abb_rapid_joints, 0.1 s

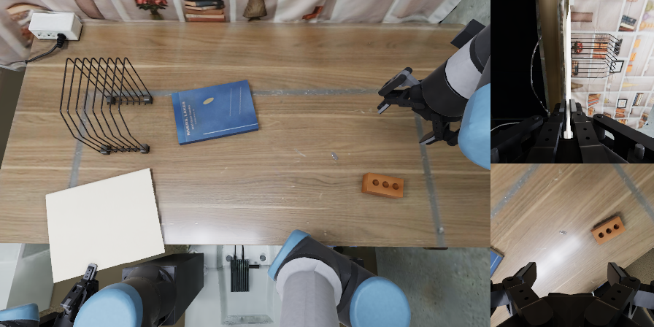R joints -213 -115 116 -90 -90 10, 333 -305 302, 0 0 -100, -69 -73 0, 85. L joints -81 -52 144 -92 -154 90, 65 398 9, 96 -29 0, 0 1 100, 4. Camera 147 -4 756, 26 -1 -97, -4 -100 0
T_ROB_R: MoveAbsJ [-213.1,-115.4,115.9,-90.4,-89.8,10.4], vmax, fine, tool0;
T_ROB_R: g_MoveTo 84.9;
T_ROB_L: MoveAbsJ [-81.1,-51.5,144.3,-92.4,-153.9,89.9], vmax, fine, tool0;
T_ROB_L: g_MoveTo 4.3;

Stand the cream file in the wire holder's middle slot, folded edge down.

T_ROB_L: MoveAbsJ [-89.2,-64.4,143.2,-85.9,-155.9,81.3], vmax, fine, tool0;
T_ROB_L: g_MoveTo 0.0;
